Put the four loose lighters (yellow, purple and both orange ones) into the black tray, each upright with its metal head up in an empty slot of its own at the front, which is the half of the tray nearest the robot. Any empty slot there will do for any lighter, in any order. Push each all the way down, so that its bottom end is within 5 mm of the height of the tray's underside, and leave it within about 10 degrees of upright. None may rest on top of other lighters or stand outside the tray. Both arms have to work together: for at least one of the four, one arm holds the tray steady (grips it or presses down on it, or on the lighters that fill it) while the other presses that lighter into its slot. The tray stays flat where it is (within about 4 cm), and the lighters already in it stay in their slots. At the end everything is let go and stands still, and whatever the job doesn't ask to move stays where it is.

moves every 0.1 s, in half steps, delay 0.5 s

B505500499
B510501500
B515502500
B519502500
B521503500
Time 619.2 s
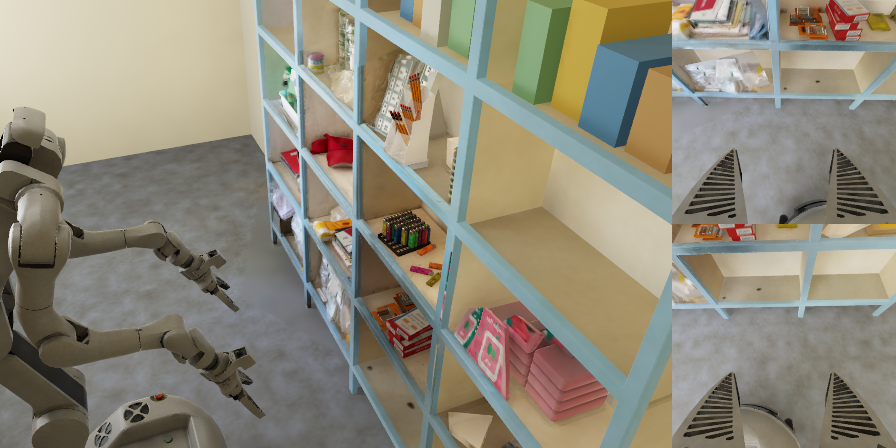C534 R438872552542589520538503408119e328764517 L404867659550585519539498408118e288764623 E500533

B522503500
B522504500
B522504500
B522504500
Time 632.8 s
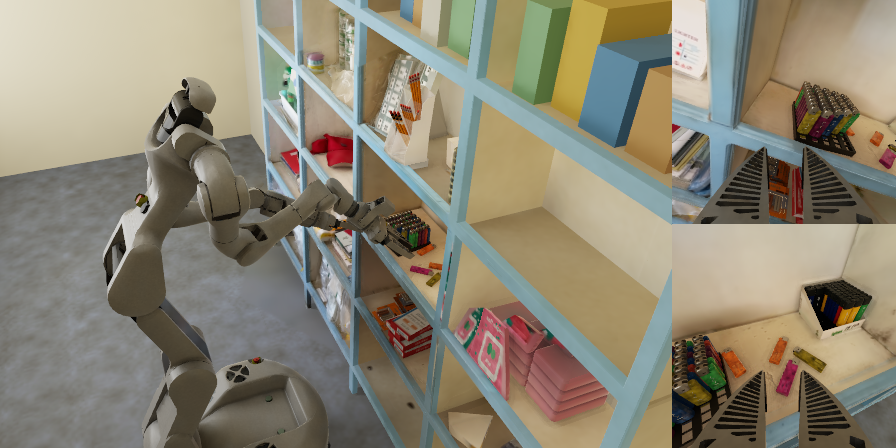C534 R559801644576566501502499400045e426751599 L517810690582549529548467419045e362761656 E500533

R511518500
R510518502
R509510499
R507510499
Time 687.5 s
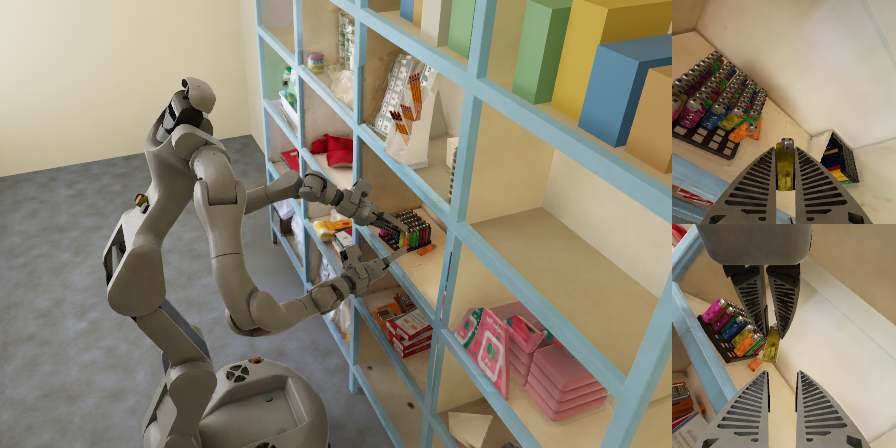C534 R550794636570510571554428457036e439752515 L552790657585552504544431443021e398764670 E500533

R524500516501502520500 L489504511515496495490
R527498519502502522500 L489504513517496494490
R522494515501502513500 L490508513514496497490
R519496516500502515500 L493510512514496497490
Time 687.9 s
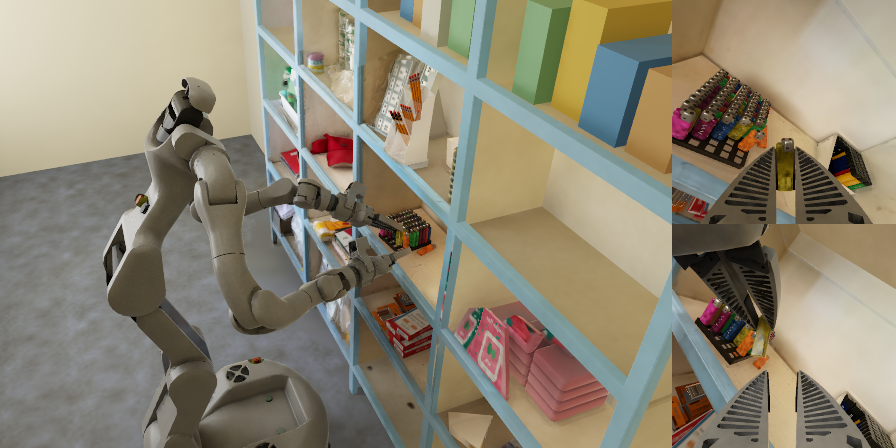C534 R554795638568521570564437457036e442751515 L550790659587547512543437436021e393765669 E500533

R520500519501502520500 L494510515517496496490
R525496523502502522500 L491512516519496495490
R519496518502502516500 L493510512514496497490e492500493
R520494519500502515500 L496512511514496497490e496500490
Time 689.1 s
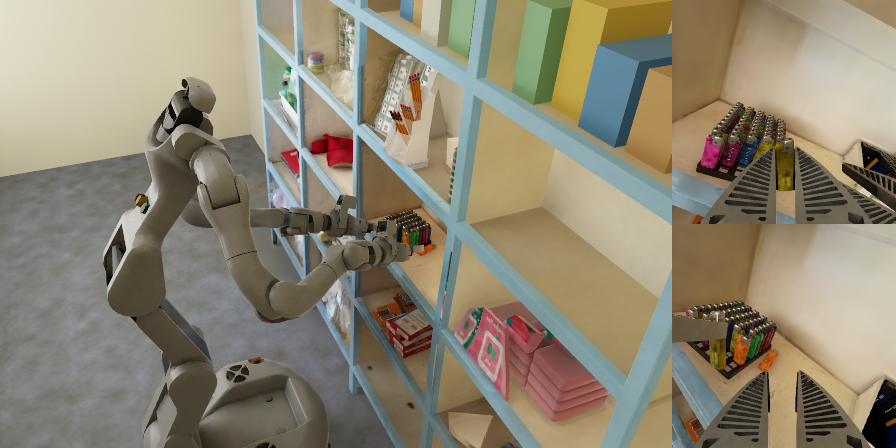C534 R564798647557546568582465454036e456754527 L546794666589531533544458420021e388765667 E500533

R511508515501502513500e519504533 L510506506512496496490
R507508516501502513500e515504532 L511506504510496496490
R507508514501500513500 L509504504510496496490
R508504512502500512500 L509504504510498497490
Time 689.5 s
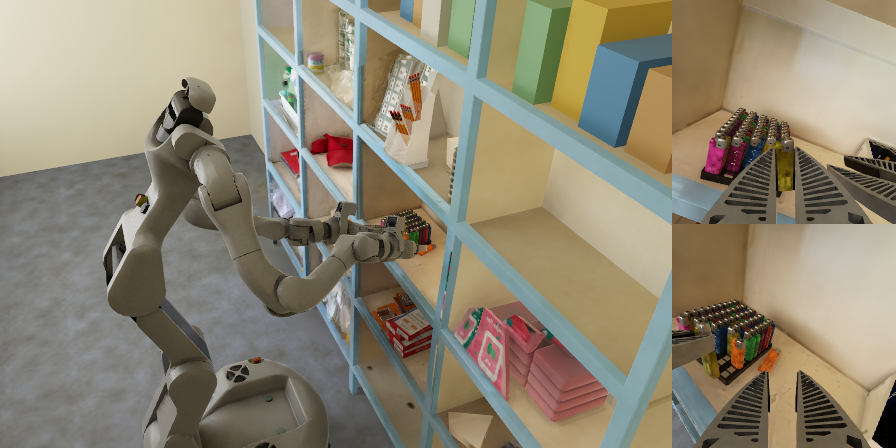C534 R567800650553552567585475453036e461754533 L546796668589524538544466417021e391765666 E500533

R506502511501502509500 L509502504508498497490
R502504512501500507500 L507500503506498496490
R500506511501500507500 L506500502
R499508508501500509500 L505500504
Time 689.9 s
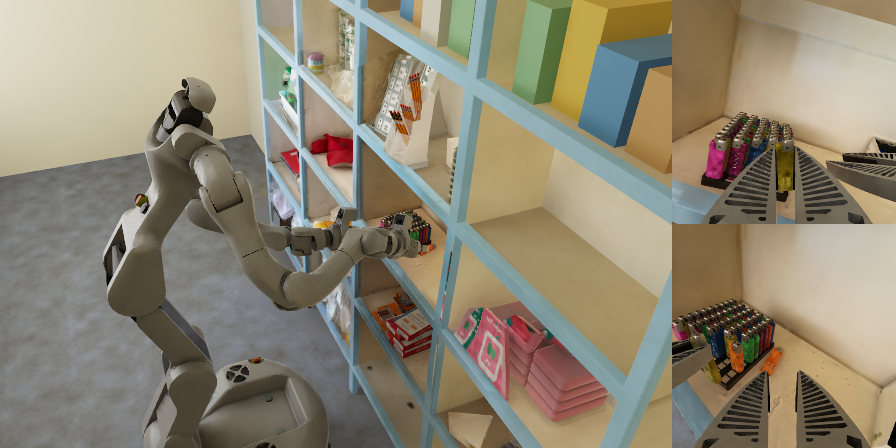C534 R569802652548557567586483453036e465754539 L547798669589519542545472415021e394765666 E500533

R498506510501500509500 L505500504
R499506508501500507500 L506500502
R496506509501500507500 L506500502
R497506507500500506500 L506498502
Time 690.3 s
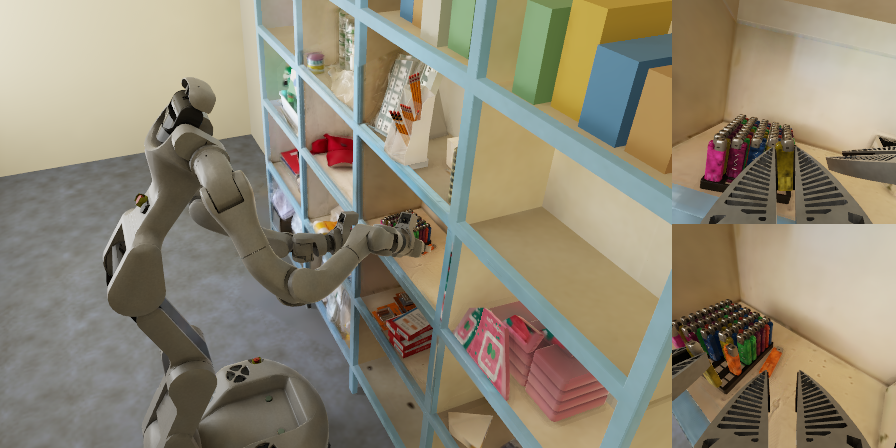C534 R571803653546559567587487452036e468753542 L548799669589515543546476414021e397765665 E500533

R497504507 L505498504
R496504509500498504500 L505500504
R494506509501498507500 L505500504
R497504507501500507500 L505500504
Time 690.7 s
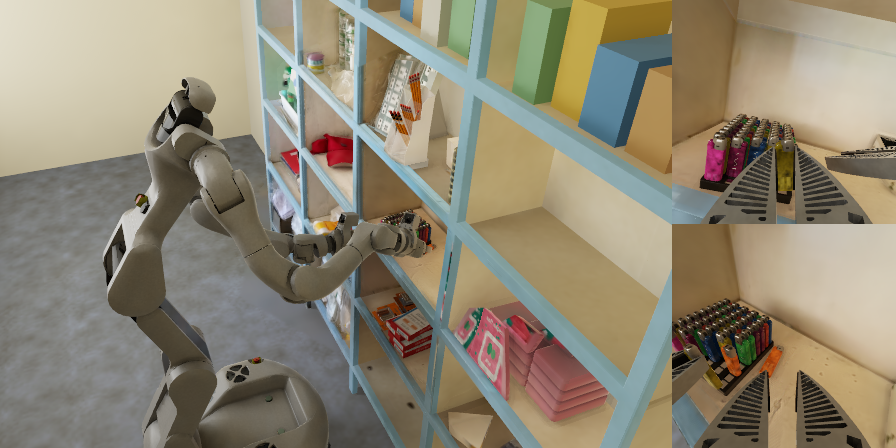C534 R571804654543561566587492451036e470753544 L549800669589515544546476414021e398764665 E500533

R498504506 L505500504
R497504507500500504500 L505500504
R497504507 L505500504
R497504507502500505500 L504500506
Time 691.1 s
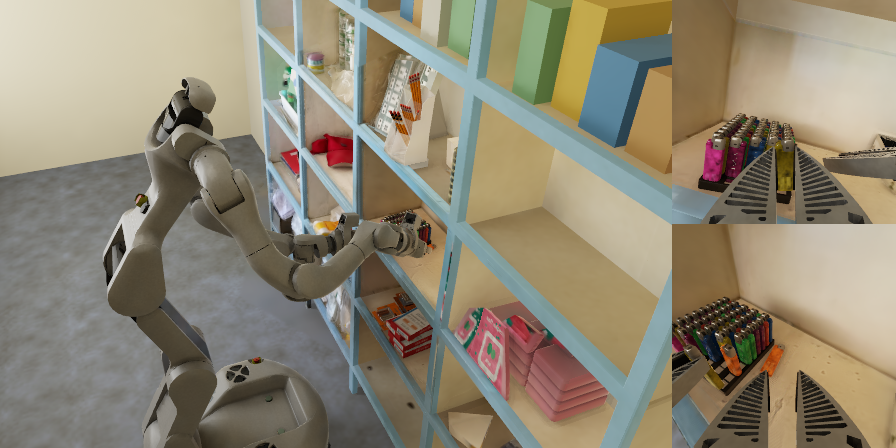C534 R571806654541563566587494451036e471752545 L549800669589514543546476414021e399764665 E500533

R497504507501500507500 L504500506
R497504507501500507500 L504500506
R497500507 L504500506
R496500505 L502500505
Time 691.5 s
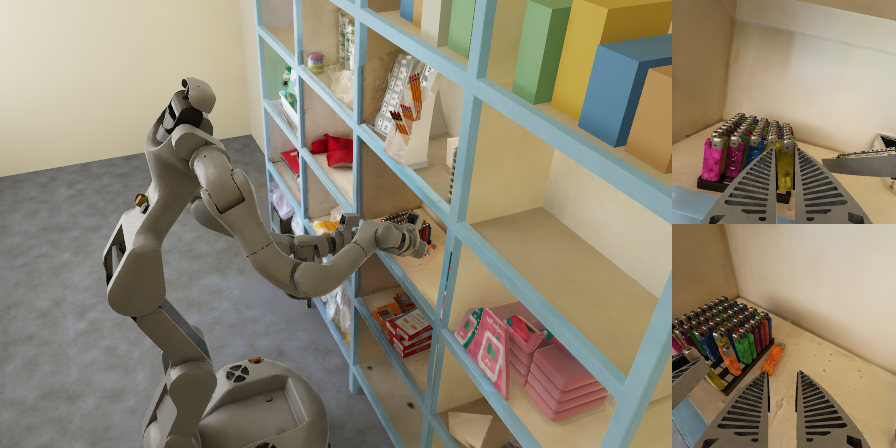C534 R572806654540564566587496451036e472752547 L550801669589514543546476414021e399764665 E500533

R496500505 L503500503
R496500505 L503500503
R496500505
R497500503
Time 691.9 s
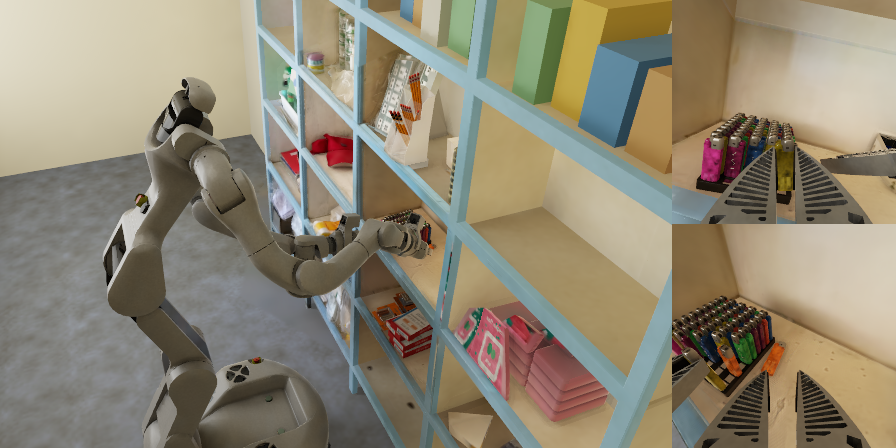C534 R572807655538565566587499450036e473752548 L550801669589514543545476414021e400764665 E500533

hold
hold
hold
R501502509500498500470 L497506501499498502490
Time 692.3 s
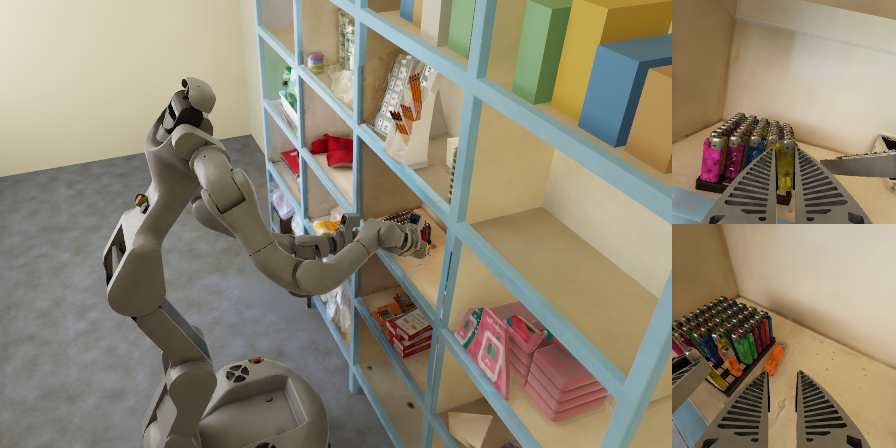C534 R572807655538565566587500450036e473752548 L550801670589514543546476414021e400764665 E500533

R504504517500498500470 L497512501
R509502521501500498486 L497514501
R511498522499500497506 L499512502
R511500522499500497505 L503510503
R514502519 L505510504
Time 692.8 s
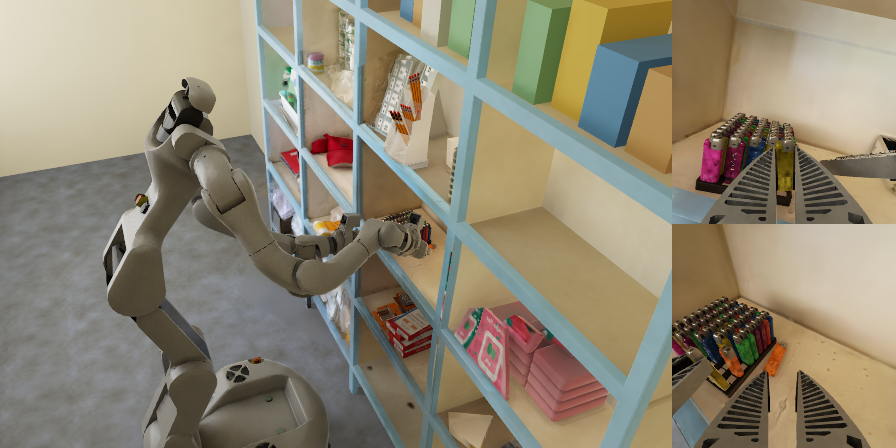C534 R571808656537565566587500451028e473751549 L550801670589514544546476415021e400764665 E500533

R512504518 L500510504501500503490
R512502520 L498504506503500503490
R512502520 L501506496515500510490
R512504518 L504508491525500514490
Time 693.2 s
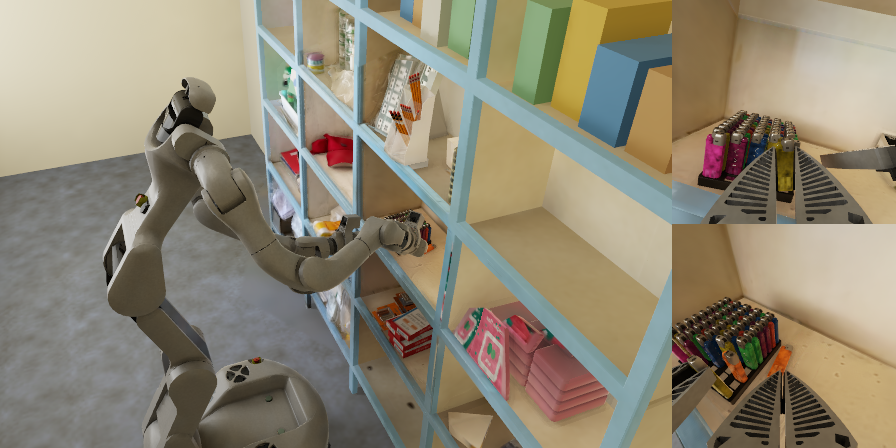C534 R571809660536565567588501452002e474751552 L550803670588515544547475415021e401764665 E500533

R510502513 L504506489517500511490
R509500510 L506508491514500508490
R510502508 L506510490516500509490
R510502508 L506512490516502509490e511498483
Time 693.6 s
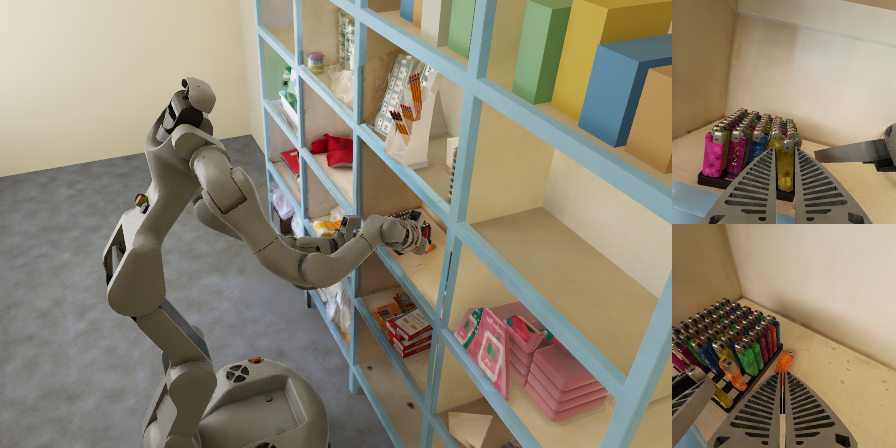C534 R572810663536565567588501452002e475751555 L550804671588515545547478415021e402764665 E500533

R508502507 L506510490512502507490e507498483
R508502507 L499510491505500504490
R508504507 L498508495
R510504508 L498508495
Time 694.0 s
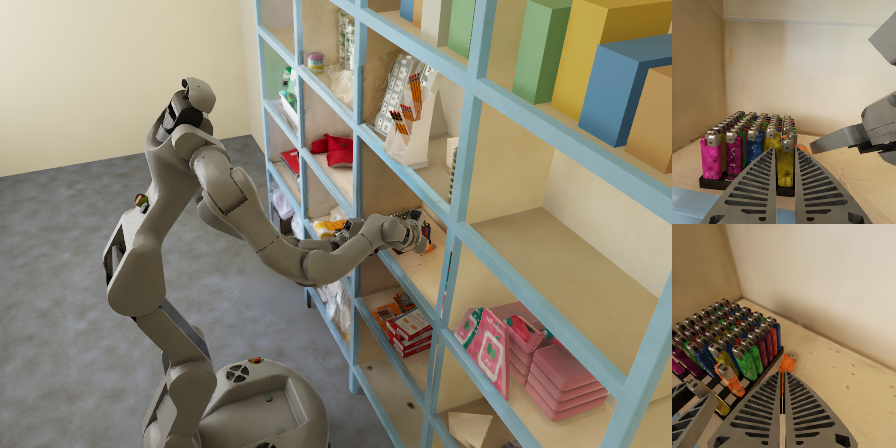C534 R573811666536565567587501452002e476751558 L551805670587516547549492413021e405763664 E500533

R509504506 L500506496
R509500506 L499506497
R506502502 L497508497
R506504500 L497508497
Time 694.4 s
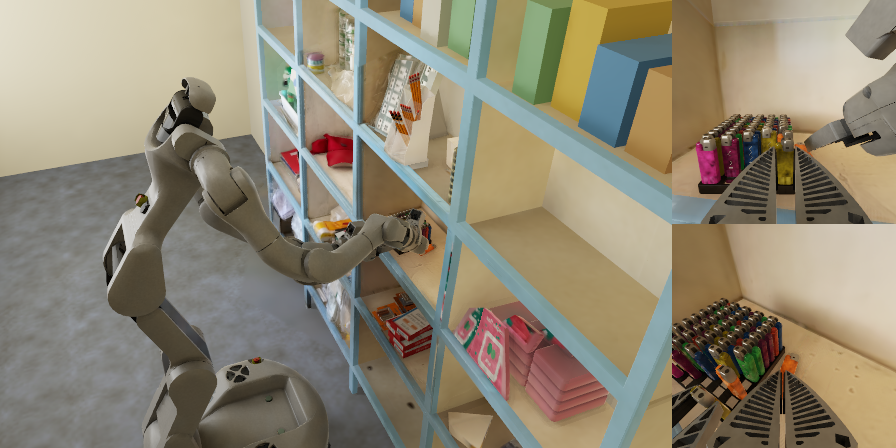C534 R573812667536565567587501452002e476750559 L552806669586515548549499413021e407763662 E500533

R507506499 L499506497
R504506500 L499506497
R504504500 L499506497
R504504500 L499506497
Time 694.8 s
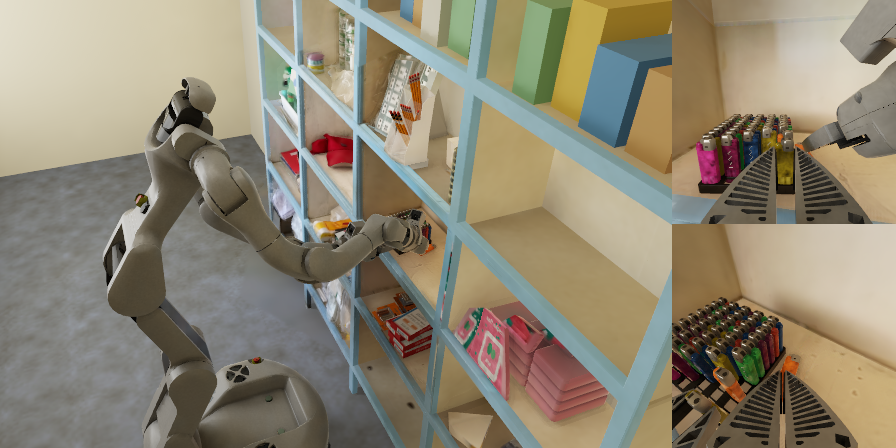C534 R573813669536565567587501452002e476750561 L552806669586515548549498413021e407763662 E500533

R504504500 L498506499
R503504499 L498506499
R503504499 L499506497
R503504499 L499506497
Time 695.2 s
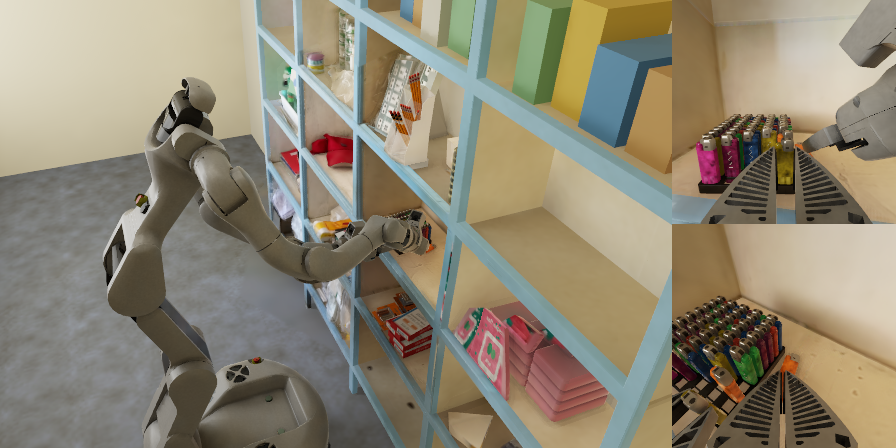C534 R574814669537565567587501451002e476750561 L552806669586515548549499413021e407763662 E500533

R503508499 L498506499e492502493
R503508499 L498506499e492502493
R501508498 L497506497
R501510498 L499506497
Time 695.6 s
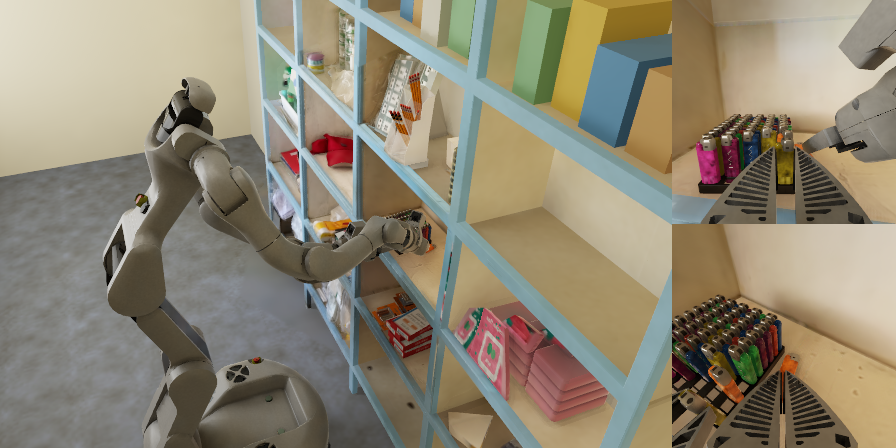C534 R574814669537565567587500451002e476750561 L552806669586515548549499413021e407763662 E500533

R501510498 L499506497
R499510497 L498506499
R500510496 L498506499
R500508496 L498506499
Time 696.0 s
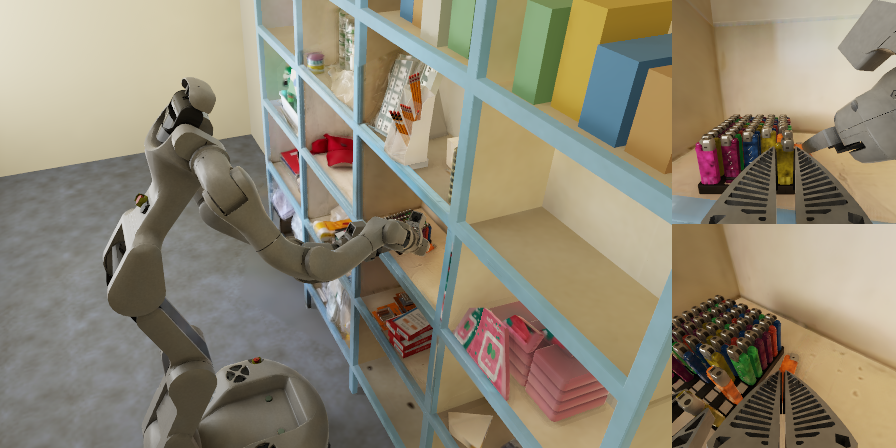C534 R574815669537564567587500451002e476750561 L552806668586515548549499413021e406763661 E500533

R500508496 L498506499
R500510496 L498506499
R500510496 L498506499
R500508496 L498506499
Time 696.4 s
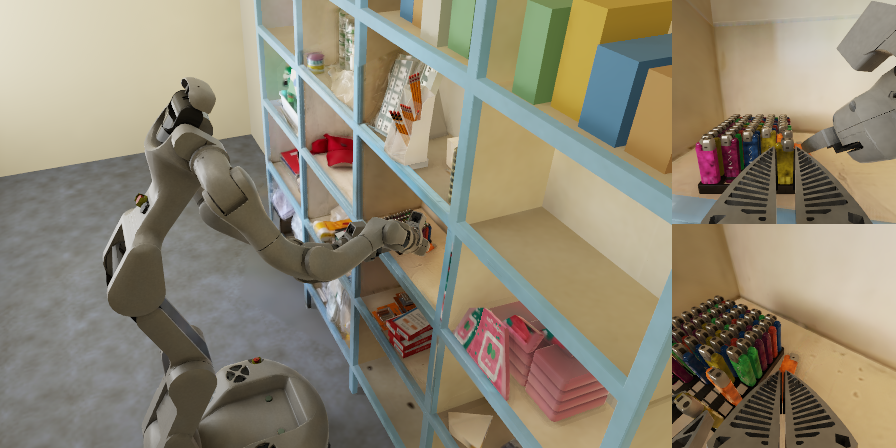C534 R575815669537564567587500451002e476750562 L552806668586515548549499413021e406763661 E500533

R500508496 L498504499
R500510496 L498504499
R500512496 L498506499
R504512491 L498506499
R509512484 L498506499
R513510479 L498506499
R517510474 L498506499
R517512472 L497506501
R519512473 L499504502
R520512471 L500504500
R521512470 L498506499
R517512474 L498506499
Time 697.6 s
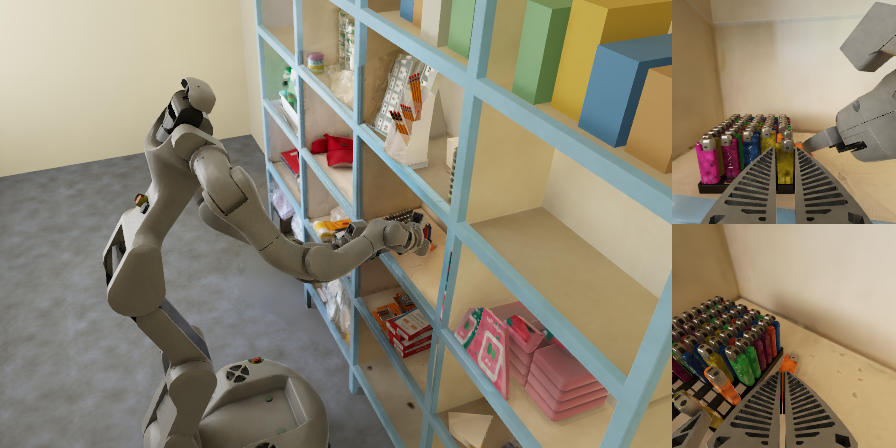C534 R575815669536564568588501452002e476750561 L552806668586515548549499413021e406763661 E500533

R512512481 L498504499
R509512484 L497504501
R509500484 L499506502
R509490484 L500506500
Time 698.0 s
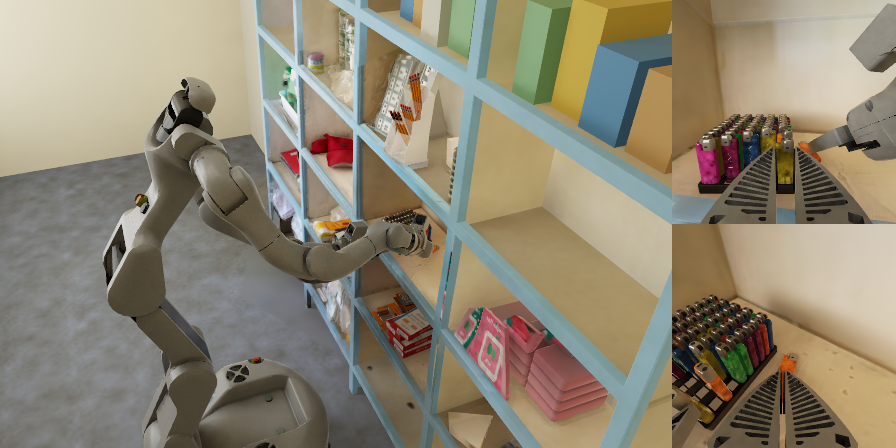C534 R577815666536564568588501452002e477749560 L552806668586515548549499413021e406763661 E500533

R508484486496502499515 L500506500
R507482494498502499515 L500506500
R504488495500506500532 L500504500
R501494496500508500525 L499504502
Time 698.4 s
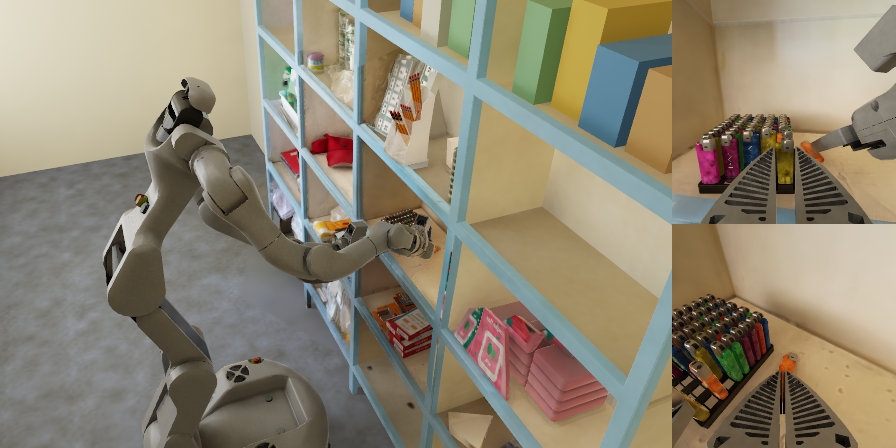C534 R578815665536564568588501452002e477749560 L552806668586515548549499413021e406763661 E500533

R494502498500506500514 L499506502
R494504500500506500500 L500506500
R496502499500508500500 L498504499
R494502500500508500500 L498506499
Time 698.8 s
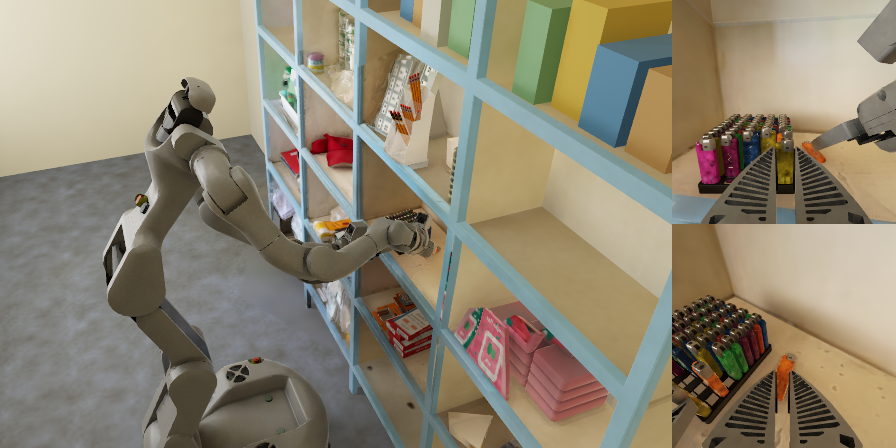C534 R579812663537565566587500451021e478749559 L552806668586515548549499413021e406763661 E500533

R494502500500506500500 L499506502
R494502498501506503500 L499504502
R496502499501508503500 L500506500
R496502499500508500500 L500506500
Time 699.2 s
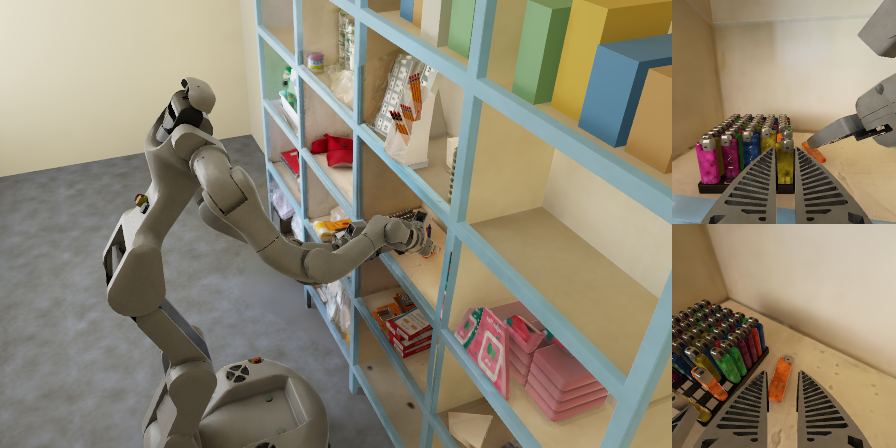C534 R578811663541565564585499447039e476750559 L552806668586515548549499413021e406763661 E500533

R494504500500506500500 L499506502
R494502500500506500500 L499504502
R496502499 L498504499
R498504499 L498506499
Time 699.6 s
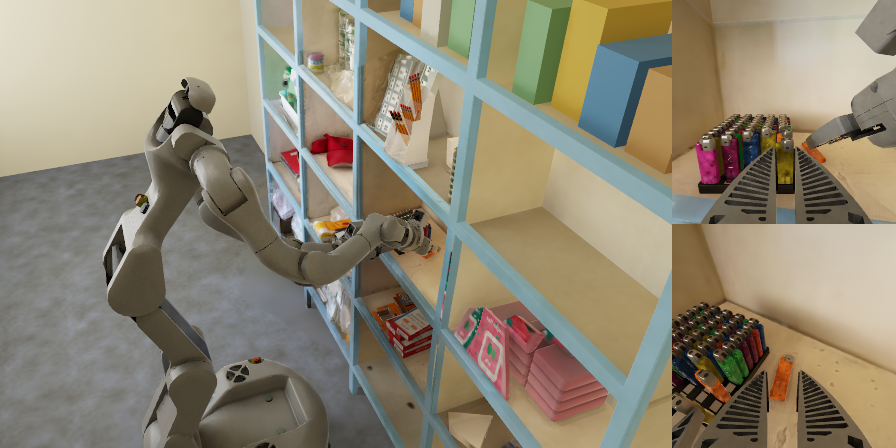C534 R578811663543565563582500443039e474752559 L552806668586515548549499413021e406763661 E500533

R501504496 L499506502
R501502496 L499506502
R501502496 L500506500
L498504499
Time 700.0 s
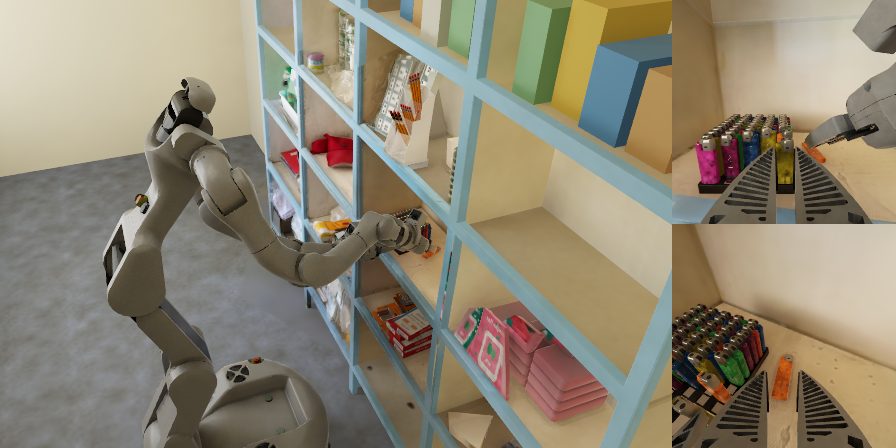C534 R577811663546565561580499440039e472753560 L552806668586515548549499413021e406763661 E500533

L499506502
L499506502
R502506501500504500500 L500504500
R503510503500508500500 L498504499
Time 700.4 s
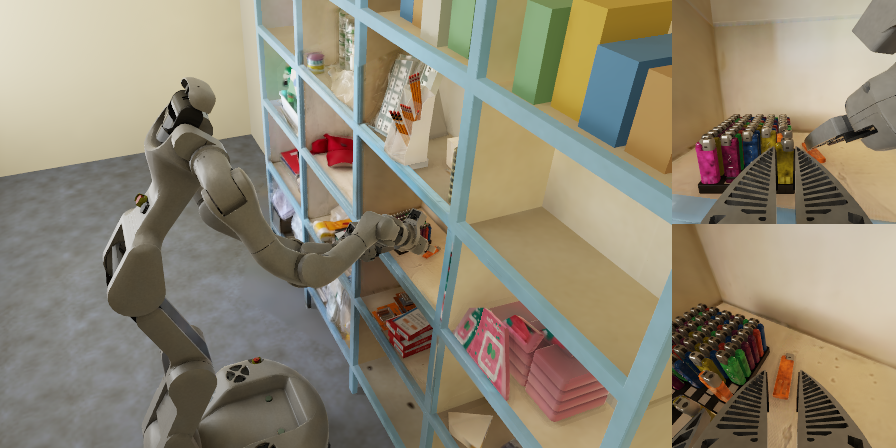C534 R576811663546565561580500440039e471753561 L552806668586515548549499413021e406763661 E500533

R497514507499508502500 L499506502
R498514506499508502500 L499506502
R499512504501508503500 L499506502
R499512504 L498504499
R497512503 L498506499
R499510502 L499506502
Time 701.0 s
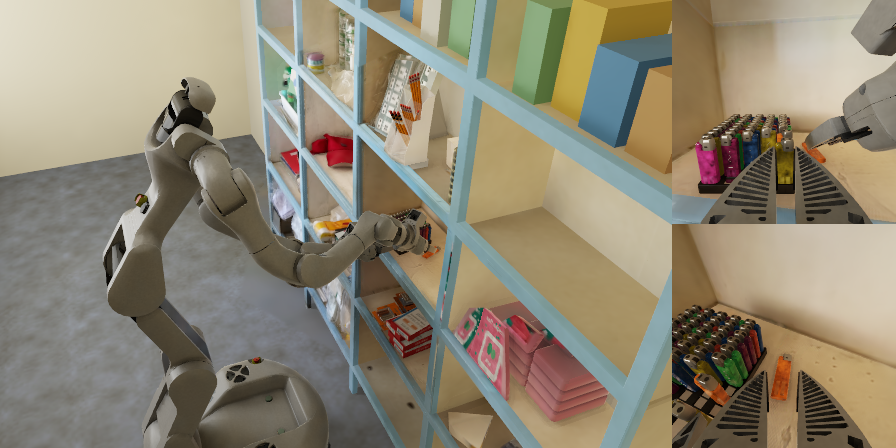C534 R577811663548565559578499437039e470754562 L552806668586515548549499413021e406763661 E500533

R499508502 L499504502
R499508504 L499506502
R499508504 L500506500
R499508504 L498504499
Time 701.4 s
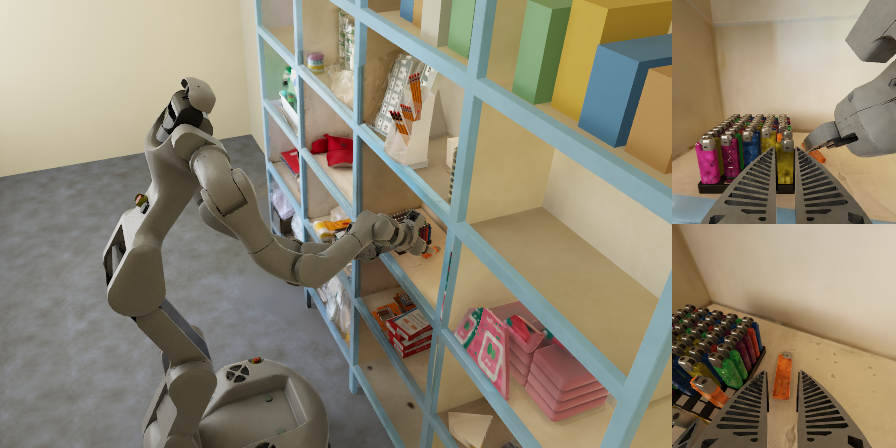C534 R577813664550565557575500434039e469755564 L552806668586515548549499413021e406763661 E500533

R499506504 L499506502
R499506504 L499506502
R499508504 L499504502
R499508504 L500504500
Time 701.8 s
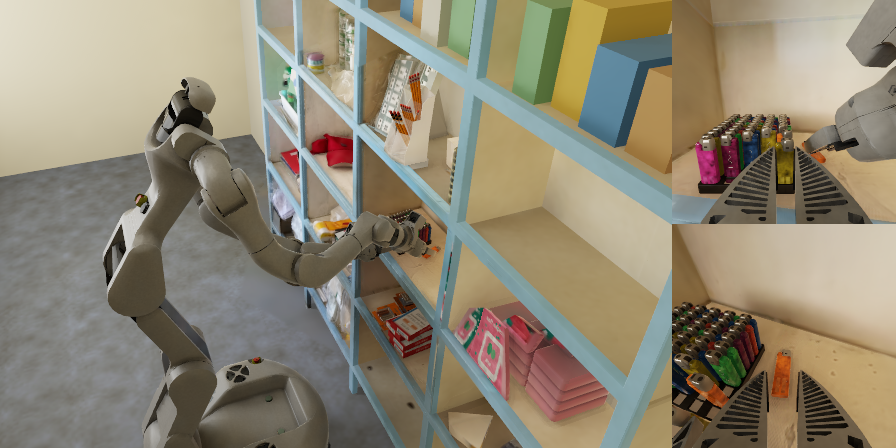C534 R577814663550565557575501433039e468755564 L552806668586515548549499413021e406763661 E500533

R499508504 L498506499
R499508504 L499506502
R499508504 L499504502
R499508504 L499504502
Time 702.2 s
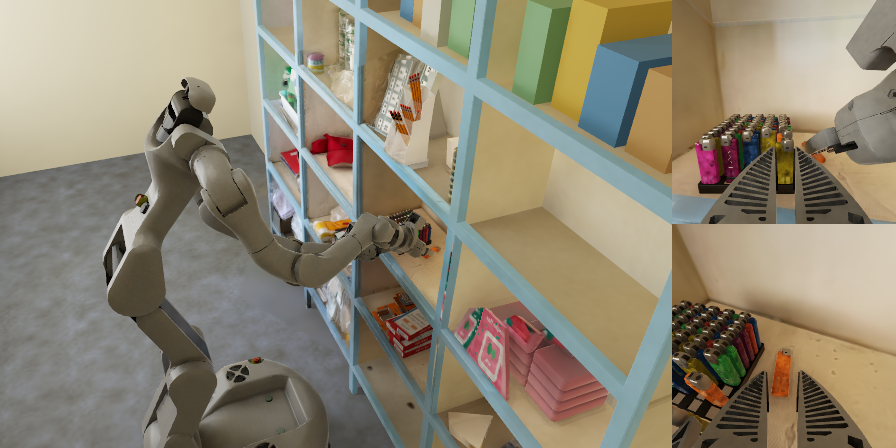C534 R577815663550565557575501433039e468755564 L552806668586515548549499413021e406763661 E500533

R499506504 L500506500
R499504504 L498506499
R499504504 L499504502
R499504504 L499504502
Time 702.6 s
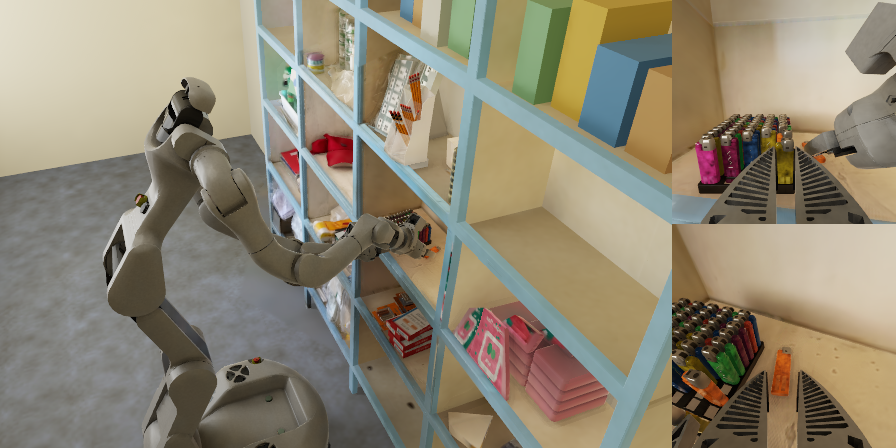C534 R577816663550565557574501433039e468755564 L552806668586515548549499413021e406763661 E500533

L499506502
L499506502
L498504499
L498504499
L499506502
